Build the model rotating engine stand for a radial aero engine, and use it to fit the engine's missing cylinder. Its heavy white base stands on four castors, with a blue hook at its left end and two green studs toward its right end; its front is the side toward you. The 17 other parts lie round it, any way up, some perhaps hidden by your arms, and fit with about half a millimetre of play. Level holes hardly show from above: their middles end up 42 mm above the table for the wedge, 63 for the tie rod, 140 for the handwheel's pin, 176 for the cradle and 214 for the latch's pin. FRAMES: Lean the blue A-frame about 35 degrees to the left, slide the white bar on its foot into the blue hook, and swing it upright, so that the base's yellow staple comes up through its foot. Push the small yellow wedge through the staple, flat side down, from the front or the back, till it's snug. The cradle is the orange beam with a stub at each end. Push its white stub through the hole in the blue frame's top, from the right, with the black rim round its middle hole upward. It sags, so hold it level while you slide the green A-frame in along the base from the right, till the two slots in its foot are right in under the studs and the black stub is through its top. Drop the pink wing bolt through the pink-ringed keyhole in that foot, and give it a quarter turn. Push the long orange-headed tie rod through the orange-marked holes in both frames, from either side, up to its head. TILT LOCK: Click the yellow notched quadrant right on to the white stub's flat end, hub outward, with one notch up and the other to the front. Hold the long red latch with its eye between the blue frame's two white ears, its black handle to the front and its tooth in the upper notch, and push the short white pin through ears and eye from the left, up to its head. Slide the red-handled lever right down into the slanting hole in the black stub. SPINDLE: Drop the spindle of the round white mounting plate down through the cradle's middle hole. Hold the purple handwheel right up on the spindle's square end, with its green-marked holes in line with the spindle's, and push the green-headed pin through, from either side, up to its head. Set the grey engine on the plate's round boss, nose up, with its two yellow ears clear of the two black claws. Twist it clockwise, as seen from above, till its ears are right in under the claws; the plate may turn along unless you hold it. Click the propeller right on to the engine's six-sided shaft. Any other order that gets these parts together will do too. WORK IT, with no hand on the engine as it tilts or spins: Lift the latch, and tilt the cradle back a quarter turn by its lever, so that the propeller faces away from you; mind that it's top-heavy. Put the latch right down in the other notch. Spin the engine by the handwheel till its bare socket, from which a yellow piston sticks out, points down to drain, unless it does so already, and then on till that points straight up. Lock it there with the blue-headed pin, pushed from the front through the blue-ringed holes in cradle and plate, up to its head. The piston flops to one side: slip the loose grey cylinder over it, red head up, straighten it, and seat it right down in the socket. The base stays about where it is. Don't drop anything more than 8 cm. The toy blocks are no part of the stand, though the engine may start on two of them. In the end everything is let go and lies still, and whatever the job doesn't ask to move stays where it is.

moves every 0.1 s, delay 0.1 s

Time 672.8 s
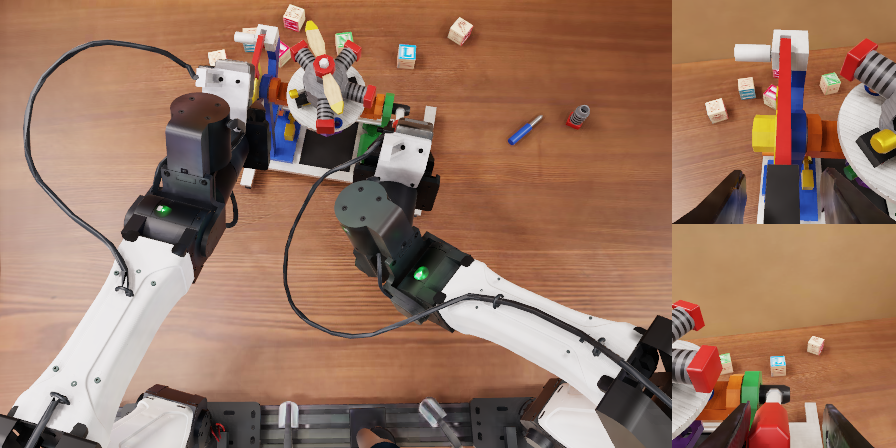C573 R523664336519520596598499481035 L471665345513549586599500485038

R492501503
R494499503
R496497502
R498497501
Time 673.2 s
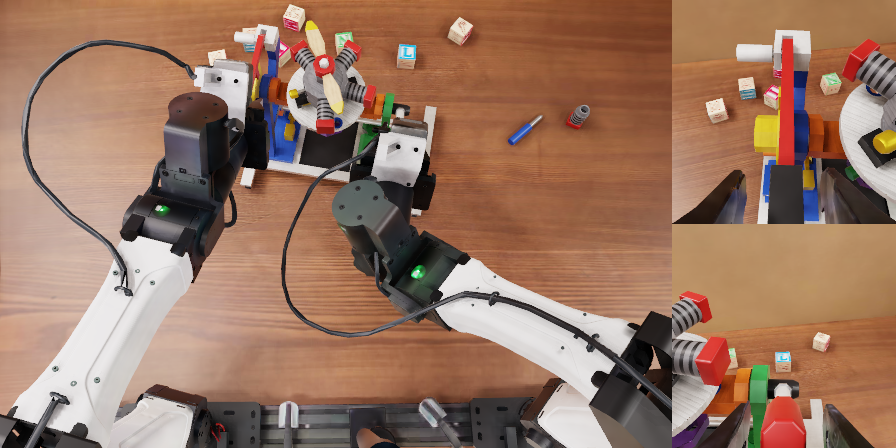C573 R521666337517521596599499483035 L471665345514549586599499485038

R499498501
hold
hold
hold
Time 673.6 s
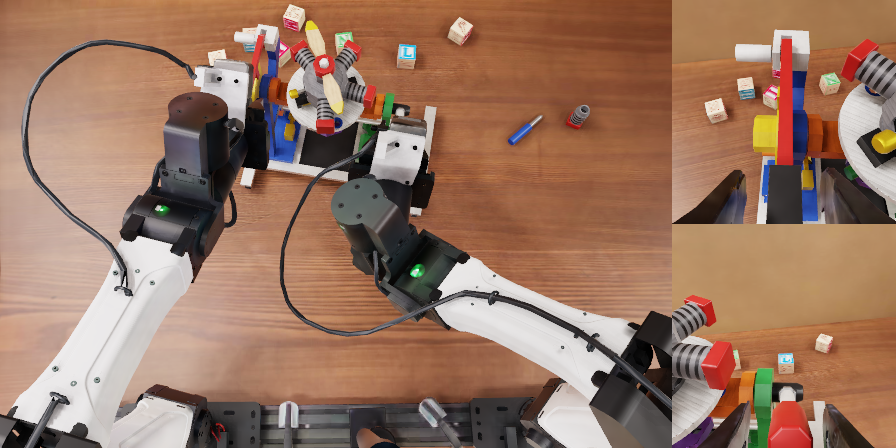C573 R521665337516521596599500483035 L471665345514549586599499485038

hold
R500500500500500500495 L500500500500500500495
R500500500500500500495 L500500500500500500495
R500500500500500500494 L500500500500500500494
R500500500500500500494 L500500500500500500494
R500500500500500500494 L500500500500500500494
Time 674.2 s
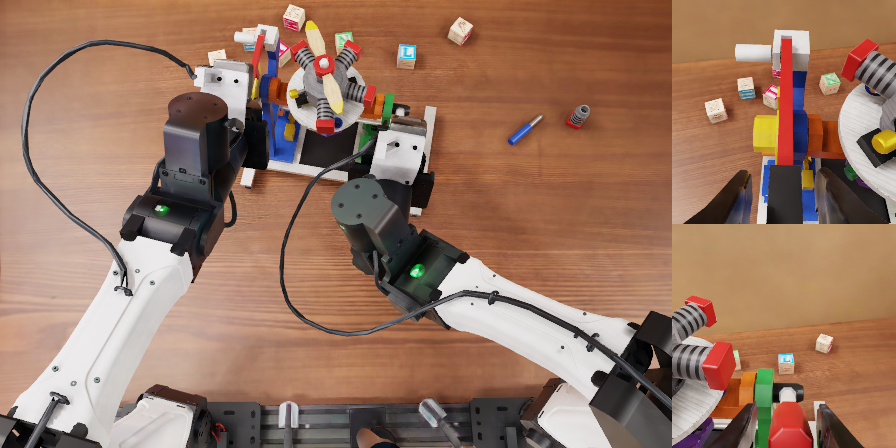C573 R521665337516521596599500483027 L471665345514549586599499485030

R500500500500500500494 L500500500500500500494
R500500500500500500494 L500500500500500500494
R500500500500500500494 L500500500500500500494
R500500500500500500494 L500500500500500500494
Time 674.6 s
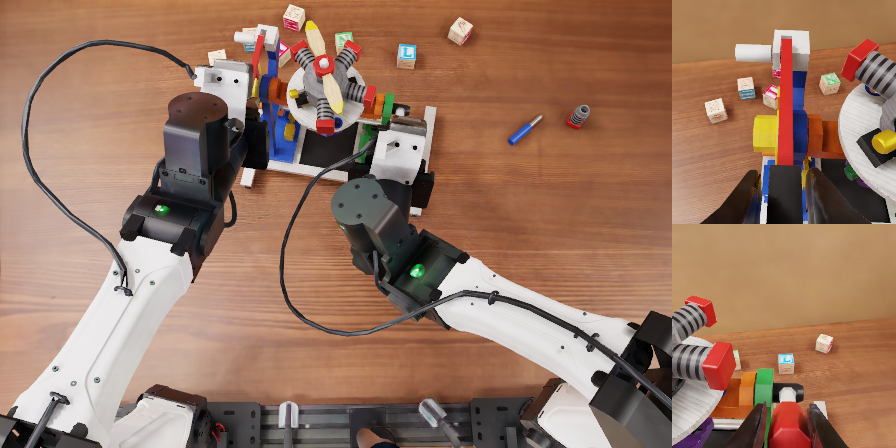C573 R521665337516521596599500483018 L471665345514549586599499485021

R500500500500500500494 L500500500500500500494
R500500500500500500494 L500500500500500500494
R500500500500500500495 L500500500500500500494
R500500500500500500507 L500500500500500500494
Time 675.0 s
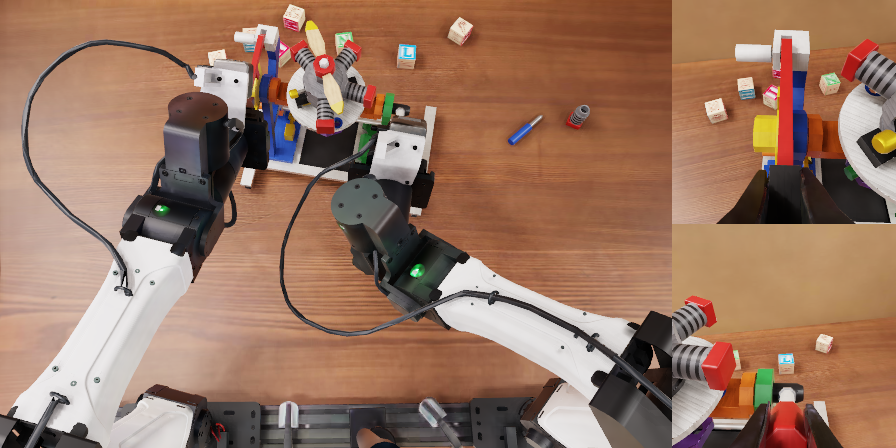C573 R521665337516521596599500483017 L471665345514549586599499485014

L500500500500500500495
L500500500500500500495
L500500500500500500507
hold
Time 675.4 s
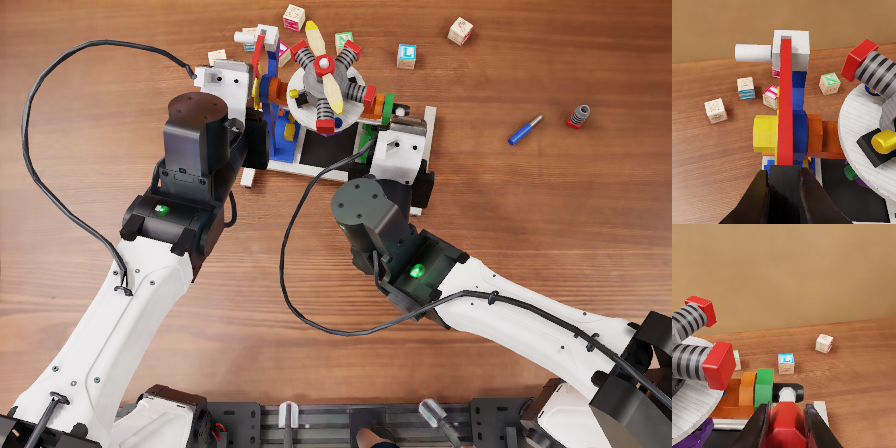C573 R521665337516521596599500483017 L471665345514549586599499484014

hold
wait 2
L500498500496500501500
L499495500493501502500
L499492500491502502500
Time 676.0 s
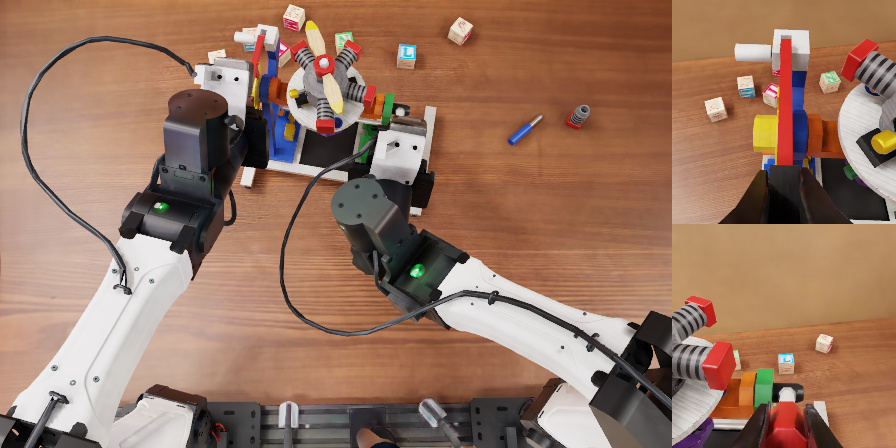C573 R521665337516521596599500483017 L471664345514553584599499484014

L499491500490502502500
L500491501490502503500
L500492501490501503500
L500493501491501502500
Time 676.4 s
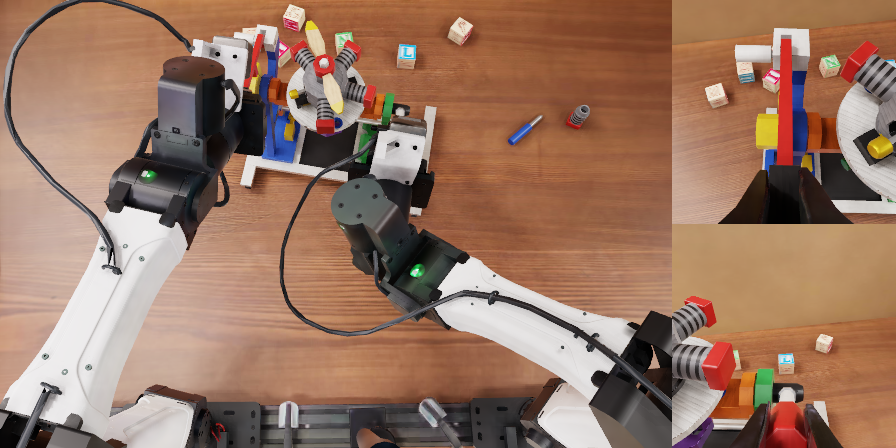C573 R521665337516521596599500483017 L471661346513563576599499483014

L500493501492501502500
R502494507494500501500 L500496500495501501500
R503489513488501502500
R505485521483501506500
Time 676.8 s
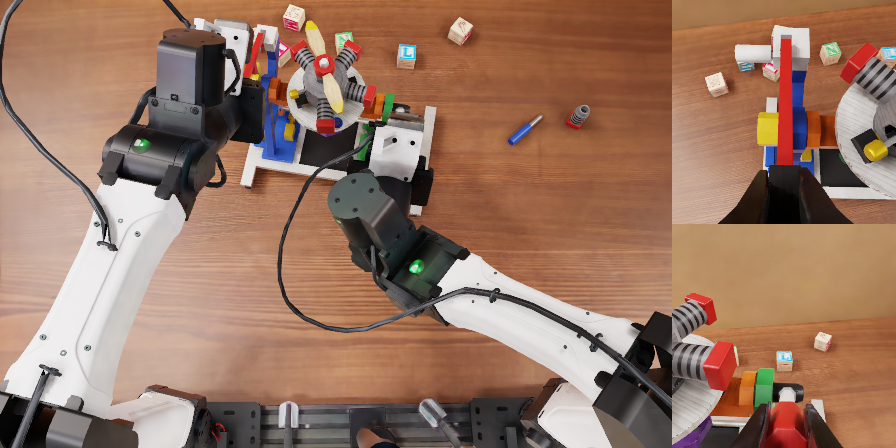C573 R521664338517528595599494484017 L471659346513568572599499483014

R508483527483502510500 L500500498
R508486533483502511500 L500500498
R508491535482503511500
R507498534481502510500
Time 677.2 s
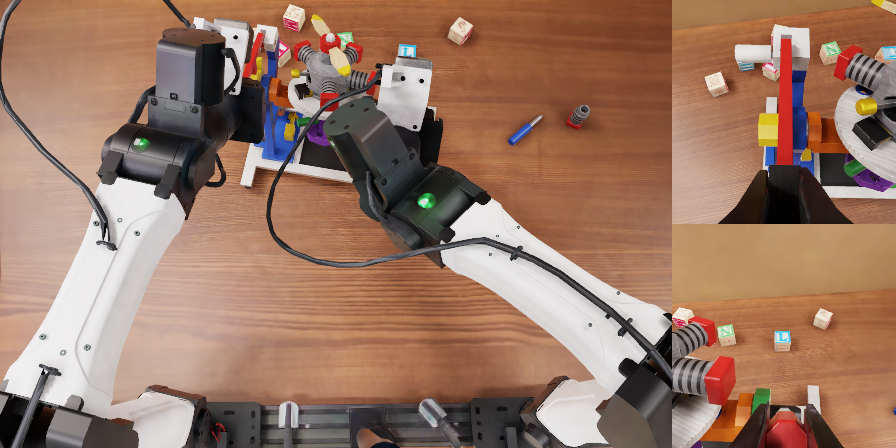C573 R523659347515551585599495485017 L471659346513568572599499483014

R507503534481502509500
R506508532481502508500
R505512530481501507500
R504513524485501506500
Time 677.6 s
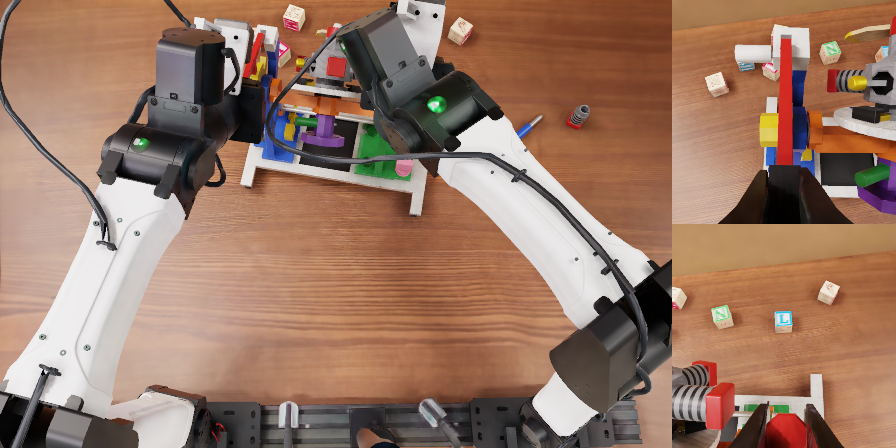C573 R525661358513571569599498484017 L471659346513568572599499483014

R503513518489501505500
R502512513491501504500
R501512511492500503500
R501511510493500503500
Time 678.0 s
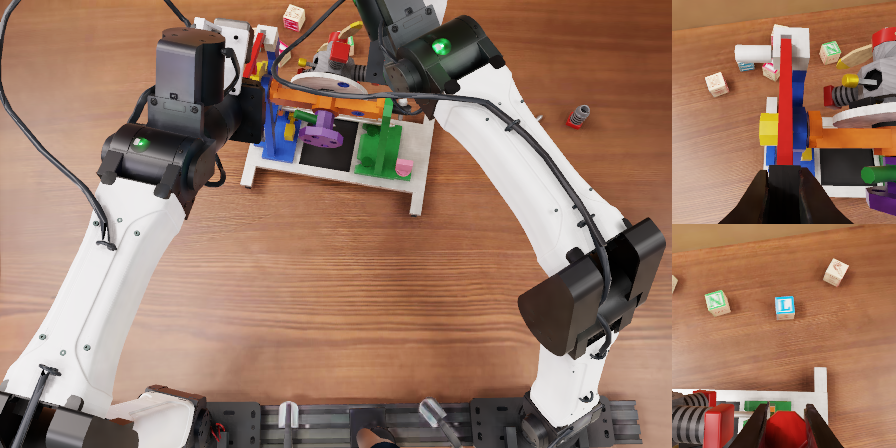C573 R526664363510579560599499484017 L471659346513568572598499483014

R501511509494500502500
R501508505496500501500 L500503499503500500500
R500505503 L500505499506499500500
R500503500 L500509497509500499500
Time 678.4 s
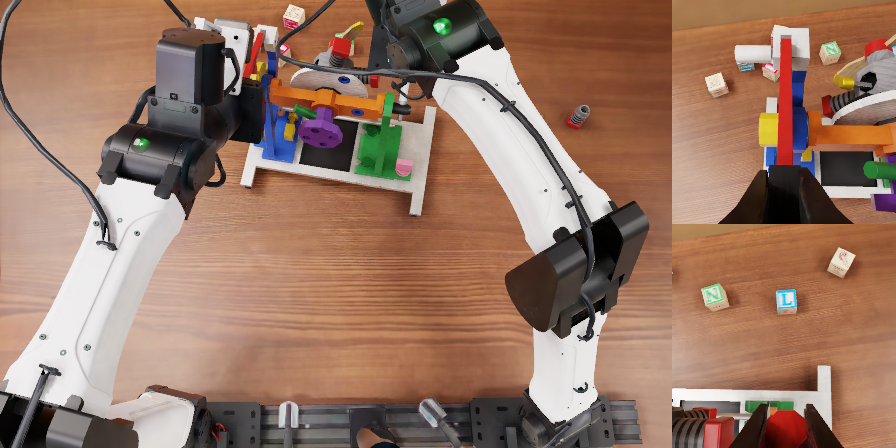C573 R526667365509582556599500483017 L471660346513567573598499483014

R500503500 L500509495509500499500
R500503500 L500509495509500499500
R500503500 L501509496509500499500
R500502500 L501510496509500499500
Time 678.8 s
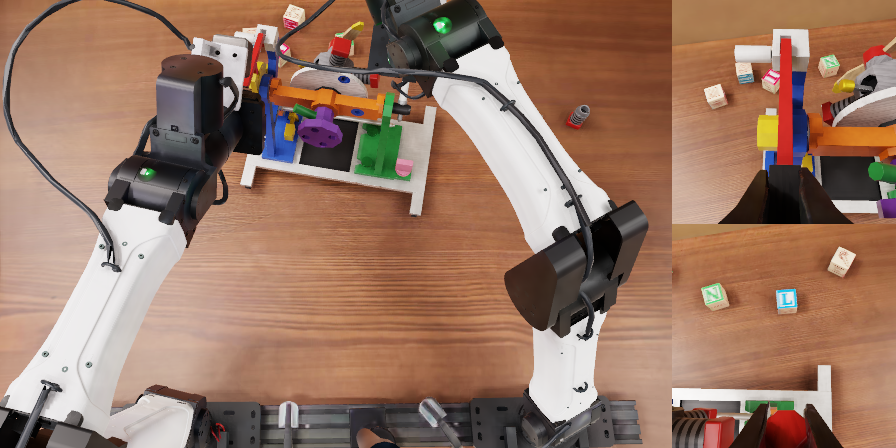C573 R526667366509582556599500483017 L471662346515559580598499483014

R500502500 L500510497509499499500
R500502500 L500509497509499500500
R500502500 L500508496508499500500
R500502500 L499506497505499500500
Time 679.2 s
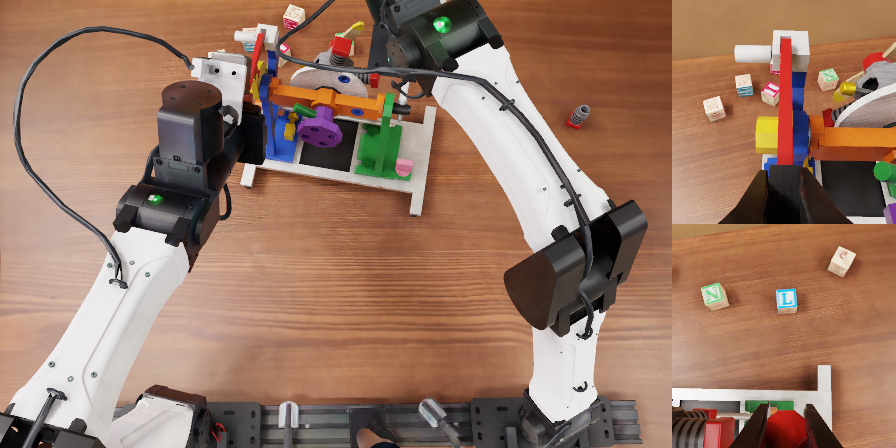C573 R526667366509582556599500483017 L471665346516550585598499483014

L499504497503499501500
L500503498
L499503498
L500503498
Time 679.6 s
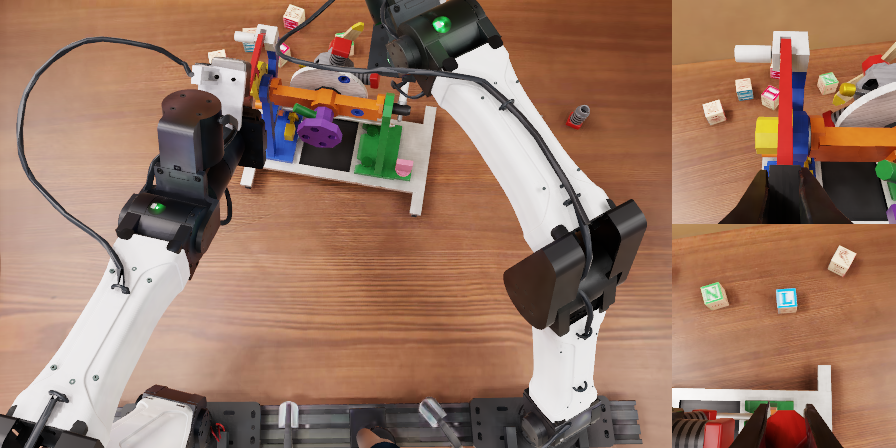C573 R526667366509582556599500483017 L471665345516549585598499482014

L500503498
L500503498
L500502498
L500502499
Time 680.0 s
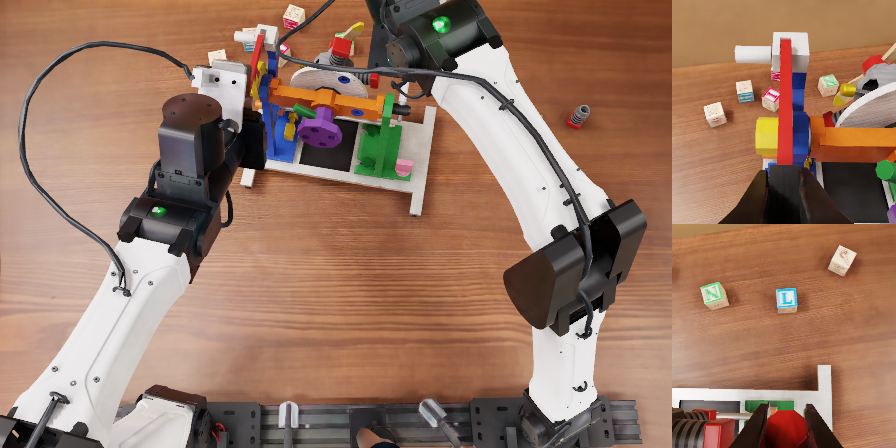C573 R526667366509582556599500483017 L471665345515548586598500483014

L499502499
L499502499
L499502499
L499502499
L499502499
L499502499
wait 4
R500500500500500500516 L500502500499500500516
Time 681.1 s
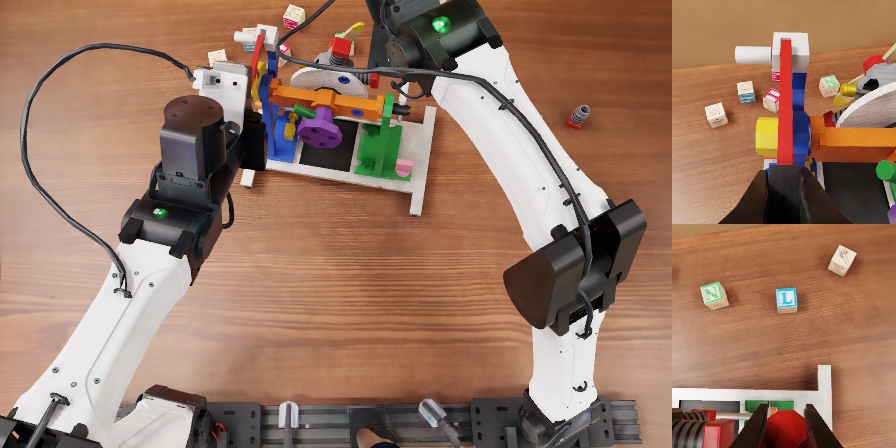C573 R526667366509582556599500483017 L471665345515548587599500483014

R500500500500500500516 L500501500499500500516
R501499500500500500509 L501500501500501499509
R501498499 L502496502
R501498499 L502496502
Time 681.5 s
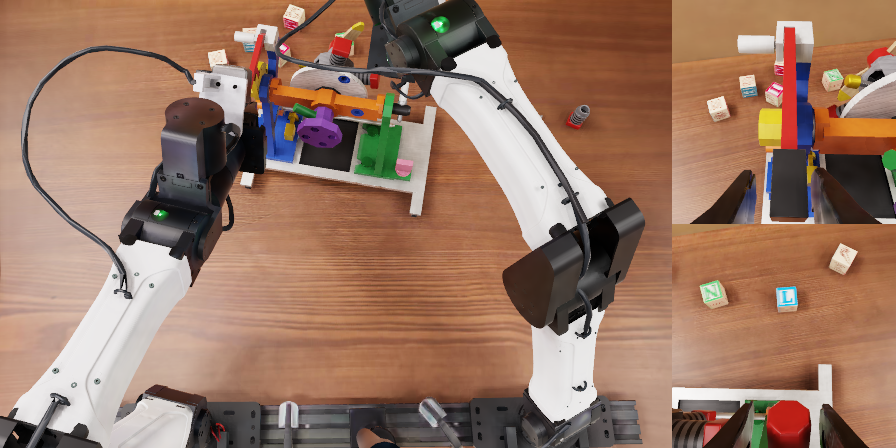C573 R526668366509583555599500484032 L470667344514549586599501484029

R501498499 L502496502
R499498499 L502495502
R497498499501499500500 L502495502
R497492494 L501493496
R497487490 L499491490
R497486491 L499491490
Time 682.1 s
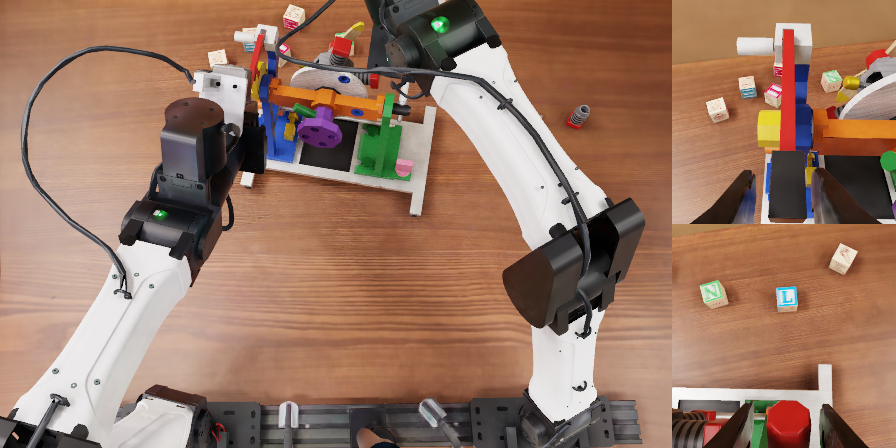C573 R526668365510583555599499484032 L470665344514548586599501483029

R497481491 L499492489
R496476491503500501500 L499498488
R495475490504500501500 L499499488
R493475491505500501500 L499498489
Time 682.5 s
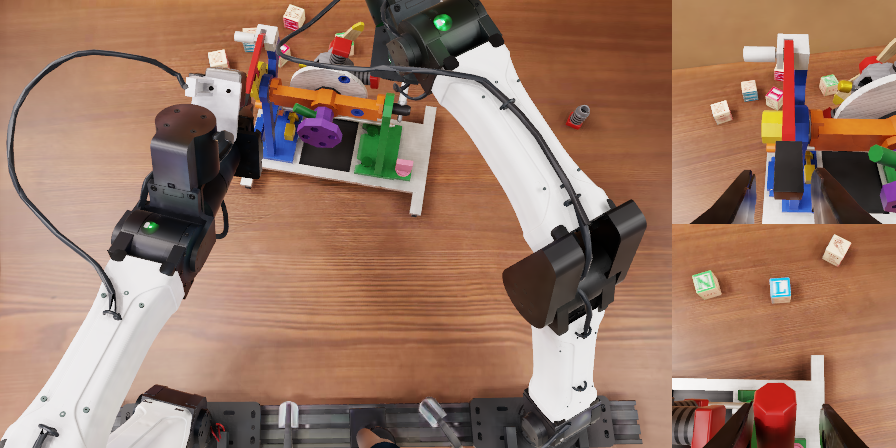C573 R527667363511584553599498483032 L469662341515547587599500483029

R493476490504500501500 L500500490
R494474491505500501500 L500501490
R495473492505501502500 L500501490
R496475491505501501500 L500501491
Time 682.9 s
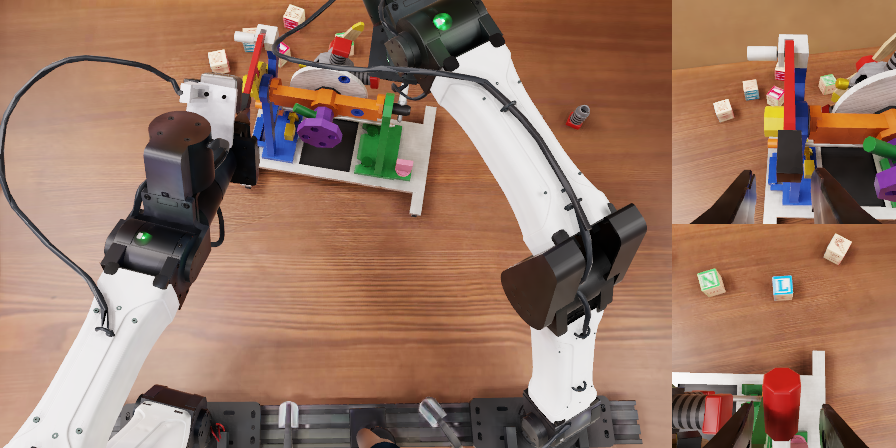C573 R526665362510585552599498484032 L469661338515547587599500483029

R496477493505500501500 L500502493
R496480494505500501500 L501503495
R497480494505500501500 L501505497
R497480494505500501500 L501505497
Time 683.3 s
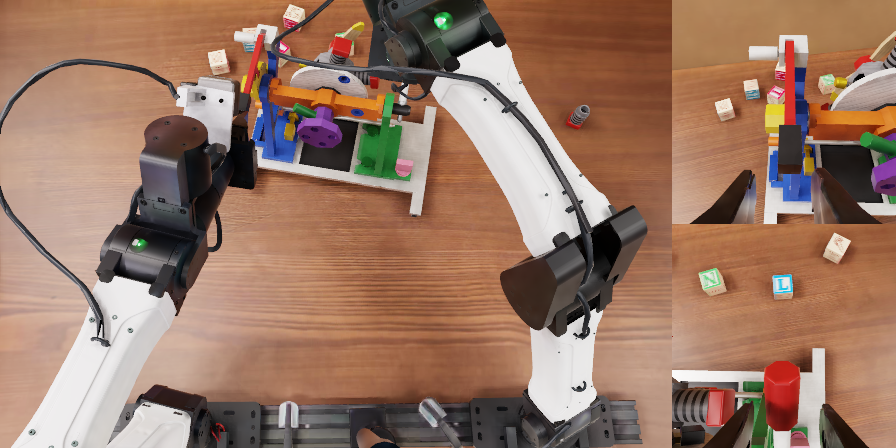C573 R526664361510585552599498483032 L469660337515547587599500483029

R497480494505500501500 L502505497
R497480494505500501500 L502505497
R498483495504500500500 L501503498
R499489497 L502501499
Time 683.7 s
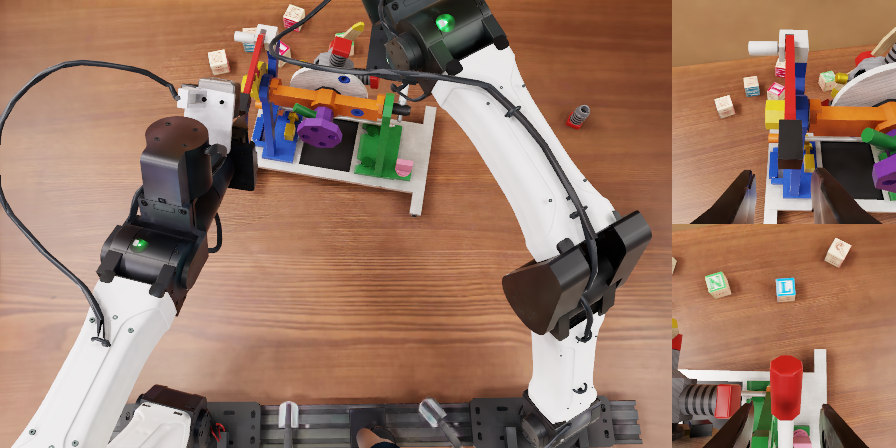C573 R525660360509583555599500484032 L468661337514548587599500483029

R500496500 L502500499
hold
hold
R500502500
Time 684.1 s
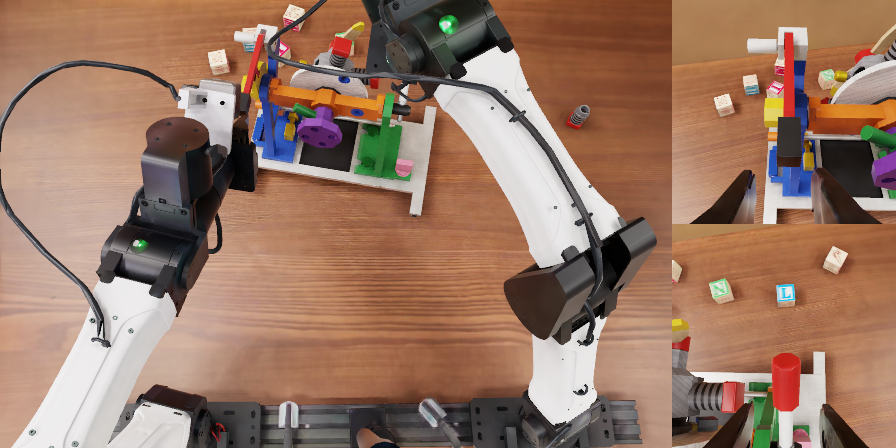C573 R525658360510582556599500483032 L469661337515548587599500483029

R499503500
R499503500
R499503500
R499503500
R500503500
R500503500
R500503500
R505495491500502499500 L503496495503502506512
R510488481501503499500 L506492491506505511512
R526486464505508497500 L514493490513510525517
